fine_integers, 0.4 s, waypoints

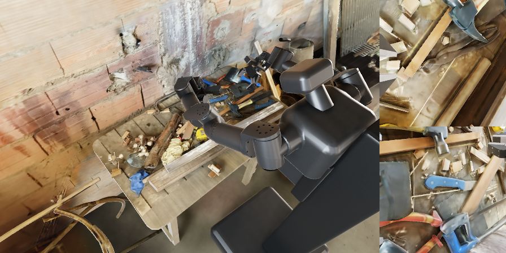R 540 -223 66, 18 62 -76, 97 -24 3, 107. L 494 65 55, -32 -26 -91, -63 78 0, 23. Camera -222 693 1175, 49 -35 -80, -57 -82 0
54045,-22260,6620,-20554,-16331,-7840,10660,49416,6548,5484,9051,-25771,2037,2276

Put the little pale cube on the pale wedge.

54047,-22262,6621,-20546,-16322,-7861,10660,48242,5732,2556,9017,-25753,1985,2234
